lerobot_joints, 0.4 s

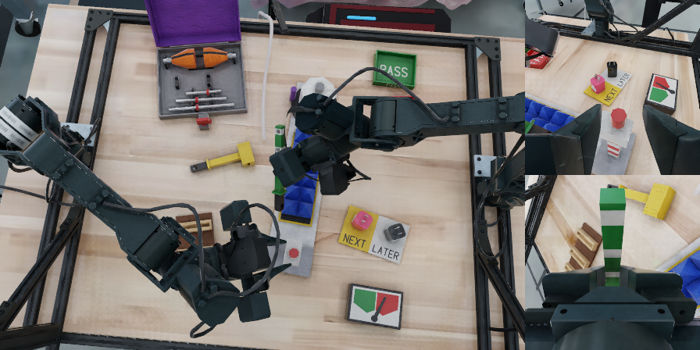R joints -3 100 71 -21 -14 -125, -21 7 144, -22 64 -73, 54 -55 -64, 14. L joints -35 106 82 -20 -43 -33, -187 -3 201, 24 -83 -50, -96 -28 0, 34. Camera -258 27 964, 26 2 -97, 8 -100 0
{"right_j1.pos": -2.8, "right_j2.pos": 99.9, "right_j3.pos": 71.5, "right_j4.pos": -20.7, "right_j5.pos": -14.4, "right_j6.pos": -125.4, "right_grip.pos": 17, "left_j1.pos": -35.4, "left_j2.pos": 106.3, "left_j3.pos": 82.4, "left_j4.pos": -19.5, "left_j5.pos": -42.6, "left_j6.pos": -32.9, "left_grip.pos": 43}

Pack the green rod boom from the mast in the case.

{"right_j1.pos": -1.0, "right_j2.pos": 90.3, "right_j3.pos": 57.4, "right_j4.pos": 1.5, "right_j5.pos": -5.0, "right_j6.pos": -140.3, "right_grip.pos": 0, "left_j1.pos": -35.4, "left_j2.pos": 106.3, "left_j3.pos": 82.4, "left_j4.pos": -19.5, "left_j5.pos": -42.6, "left_j6.pos": -32.9, "left_grip.pos": 43}
